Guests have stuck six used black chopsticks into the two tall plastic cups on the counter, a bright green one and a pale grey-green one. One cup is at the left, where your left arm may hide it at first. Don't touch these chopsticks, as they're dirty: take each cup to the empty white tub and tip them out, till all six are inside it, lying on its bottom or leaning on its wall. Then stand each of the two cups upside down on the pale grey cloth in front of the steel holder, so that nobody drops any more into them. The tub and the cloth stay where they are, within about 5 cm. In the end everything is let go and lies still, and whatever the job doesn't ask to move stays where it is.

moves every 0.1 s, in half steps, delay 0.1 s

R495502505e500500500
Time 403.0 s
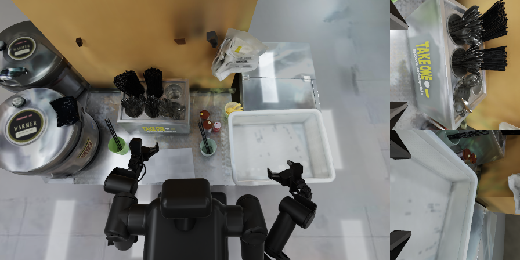C572 R599779297471561574594501535107e565758189 L433778326511558581599500486107e417772212

R476510517504494497500e502498498
R450520535508488497500e501496496
R423528547510484499500e503494496
R396532552512482500500e503494494
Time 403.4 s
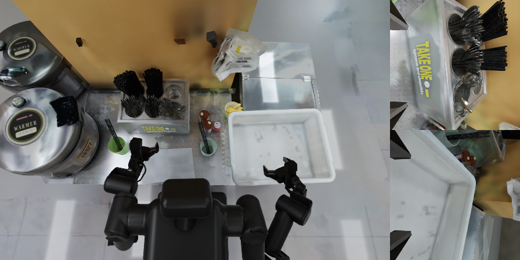C572 R590782304469557576591497540107e565758189 L433778326511558581599500486107e417772212

R372532551515482504500e503492490
R351526544519482510500e500488488
R337518534520484515500e500488484
R333510518519490522500e500486484
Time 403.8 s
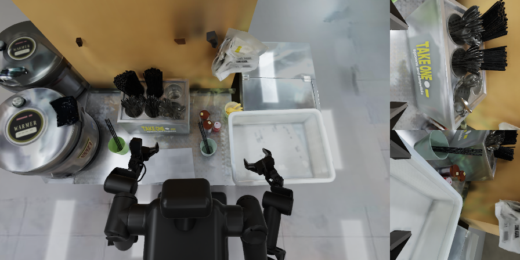C572 R562786314458544579587494549107e565756187 L433778326511558581599500486107e417772212

R335498504518494526500e500484482
R345492488514496530500e498484482
R362484480512500531500e498486484
R386482475508504529500e498486484
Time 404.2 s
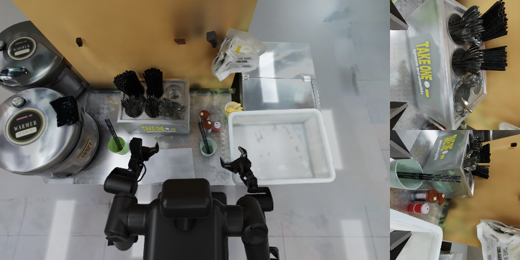C572 R532783314451524584587505549107e565753183 L433778326511558581599500486107e417772212

R408482474504504528500e500486486
R434486476501504520500e501490490
R464492485500502512500e501492494
R485498492e499496496
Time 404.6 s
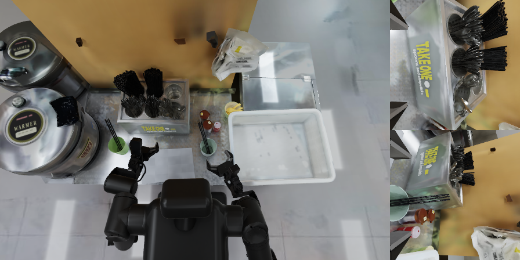C572 R518780310451515586587517546107e565751181 L433778326511558581599500486107e417772212

R496500499
hold
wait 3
R500508502500502500500e500502502
R501530508502510498500e501510510
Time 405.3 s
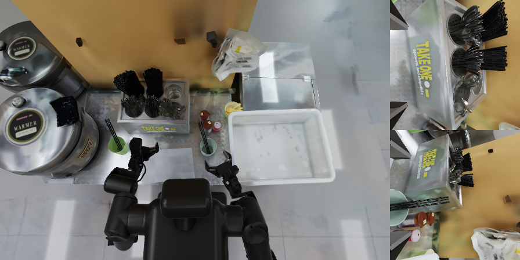C572 R518780310452515586587517546107e565752182 L433778326511558581599500486107e417772212

R502558514501516496500e505520522
R495582511501518494500e508528533
R491594505503520492500e510532541
R485596496503518492500e510532545
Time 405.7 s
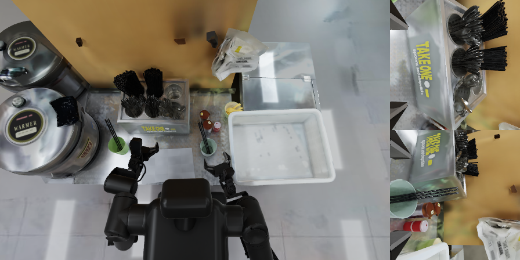C572 R519795313466515593594512532107e566756187 L433778326511558581599500486107e417772212

R486588488503516492500e510530545
R489574481503512494500e510526541
R491556481503508494500e508520533
R494534487503504496500e505512522
